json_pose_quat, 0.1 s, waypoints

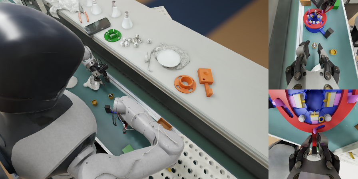R 287 -56 77, 0 0 -100, 58 -82 0, 15. L 373 216 161, -2 -82 -57, -100 2 0, 25. Camera 64 -334 1065, 38 35 -85, 68 -74 0
{"right": {"position": [0.287, -0.056, 0.077], "rotation": [0.002, -0.953, -0.303, -0.001], "gripper": 0.015}, "left": {"position": [0.373, 0.216, 0.161], "rotation": [0.330, 0.621, -0.633, 0.322], "gripper": 0.025}}

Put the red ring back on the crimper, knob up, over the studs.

{"right": {"position": [0.287, -0.056, 0.074], "rotation": [-0.002, -0.953, -0.304, 0.002], "gripper": 0.000}, "left": {"gripper": 0.026}}
